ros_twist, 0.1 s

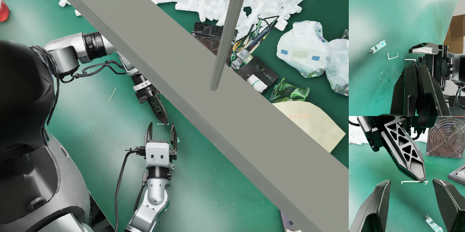R 248 9 69, 64 77 -5, 77 -64 -1, 45. L 262 17 79, -10 -87 -48, -35 -42 84, 0. Camera 126 -201 722, 23 31 -92, 80 -61 0

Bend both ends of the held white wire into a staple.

right_twist: {linear: {x: -0.029, y: -0.042, z: 0.044}, angular: {x: 0.00, y: -0.04, z: -0.05}}
right_gripper: {position: 0.056}
left_twist: {linear: {x: 0.002, y: 0.000, z: -0.017}, angular: {x: 0.06, y: -0.09, z: -0.02}}
left_gripper: {position: 0.000}
